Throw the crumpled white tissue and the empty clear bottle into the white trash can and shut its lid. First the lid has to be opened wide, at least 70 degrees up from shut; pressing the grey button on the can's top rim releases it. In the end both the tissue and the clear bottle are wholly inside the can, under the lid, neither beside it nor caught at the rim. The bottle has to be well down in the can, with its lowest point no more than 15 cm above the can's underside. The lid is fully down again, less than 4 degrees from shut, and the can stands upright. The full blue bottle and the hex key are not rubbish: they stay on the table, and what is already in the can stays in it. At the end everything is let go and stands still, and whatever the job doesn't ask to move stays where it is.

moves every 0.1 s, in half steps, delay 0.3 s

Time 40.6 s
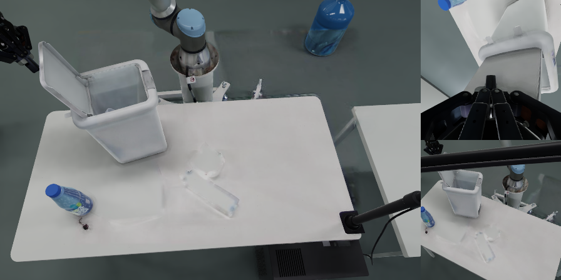C563 R391629363546582466480472406000

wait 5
R513502498
R543512497503500502500
R586528499508500507500
R631548504513500510500
R668570516515502513500
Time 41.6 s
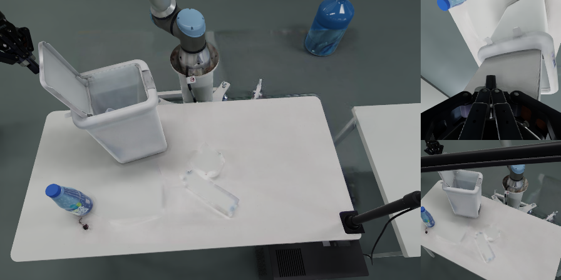C563 R392630363546582466480471406000

R693588530517504514500
R701602544516504516500
R689608556513506517500
R662604559510506515500
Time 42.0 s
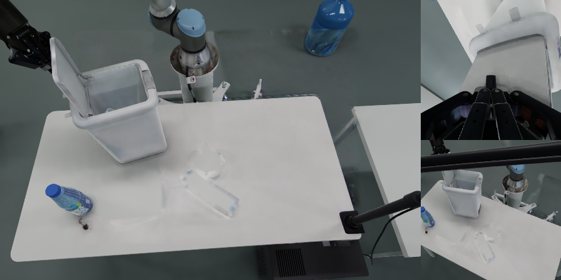C563 R405635363543585469481475405000

R623584550507506511500
R578558536505504507500
R545536522
R524520511
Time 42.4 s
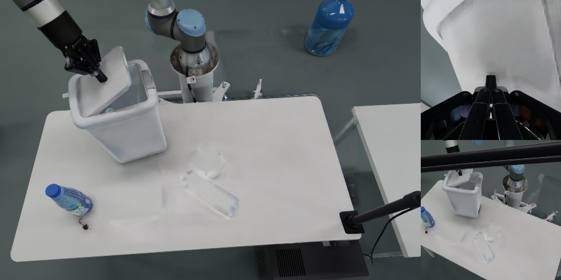C563 R428646369536589473481479404000

R510510506
R505506503
hold
hold
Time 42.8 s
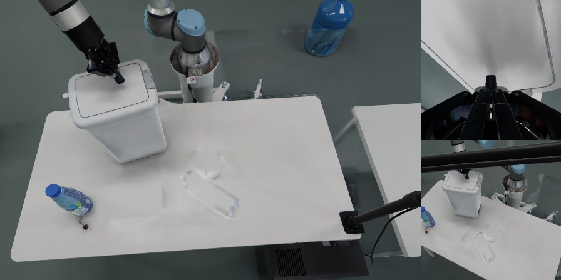C563 R436652372534590474480480404000

hold
R503480511500500500540
R508456523500500500540
R515426539500500500540
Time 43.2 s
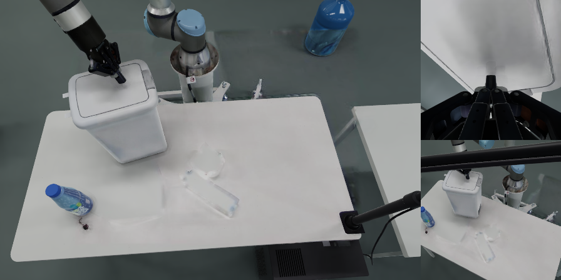C563 R436652372534591474480480404000

R519402550500500500540
R521402551500500500540
R520406549500500500540
R514432536500500500540
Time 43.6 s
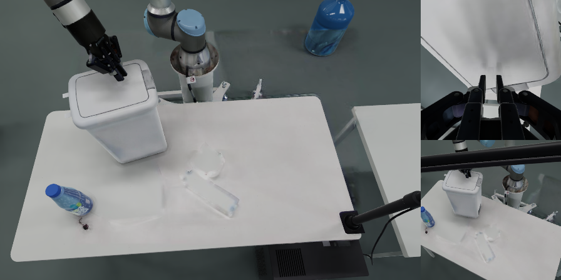C563 R437648375534591474480480404024

R509456524500500500540
R504474514500500500531
R503486506500500500516
R501492503500500500508
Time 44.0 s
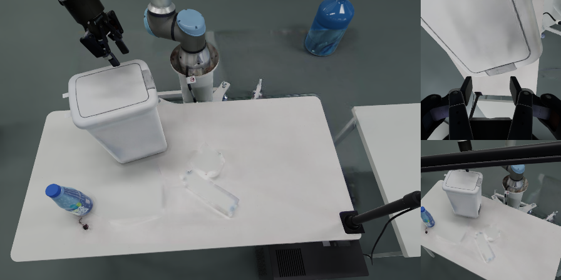C563 R439637380534591474480480404064

R501496503500500500506
hold
hold
hold
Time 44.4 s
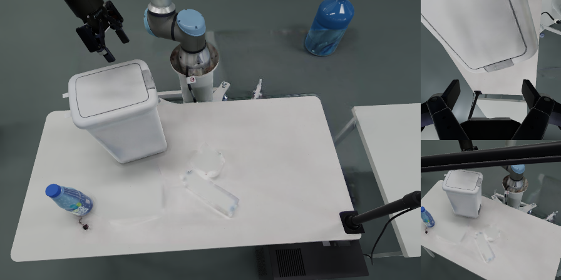C563 R440635382534591474480480404087

hold
hold
hold
hold
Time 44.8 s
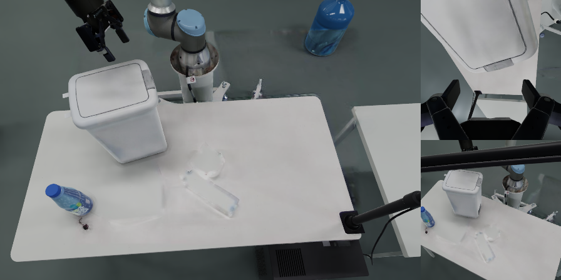C563 R440635382534591474480480404087

hold
hold
hold
hold
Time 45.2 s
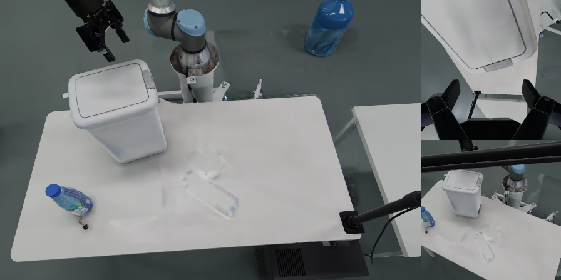C563 R440635382534591475480480404087

hold
hold
hold
hold
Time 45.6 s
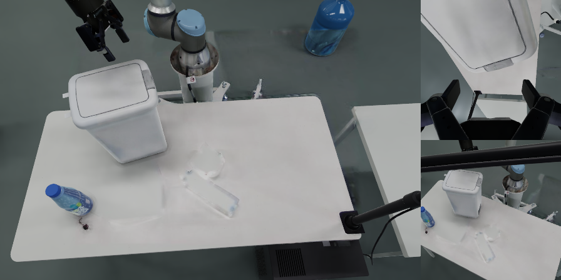C563 R440635382534591474480480404087

done
